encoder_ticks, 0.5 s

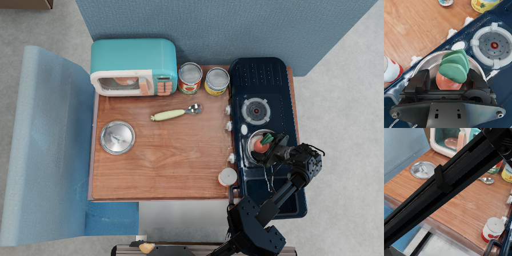R joints -49 40 -10 42 75 59, 332 -235 72, 36 51 -79, 81 -58 -1, 51. Camera 147 3 911, 26 -6 -96, 2 -100 6
1487,2507,1933,2527,2902,2714,51

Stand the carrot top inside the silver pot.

1448,2480,1894,2503,2959,2734,52
